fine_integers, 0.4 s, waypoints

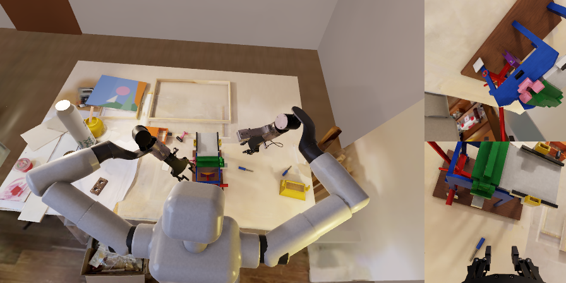R 444 -166 204, 8 52 -85, 91 31 27, 31. L 292 65 205, -16 -64 -75, 71 -60 36, 31. Camera -195 -36 1152, 57 1 -82, 6 -100 3
44369,-16642,20446,-15660,-23469,-7247,3069,29236,6489,20527,23215,9116,-5549,3080

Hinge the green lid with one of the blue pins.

46257,-27078,12784,-13906,-27298,-4699,3158,29236,6489,20527,23215,9108,-5552,3080
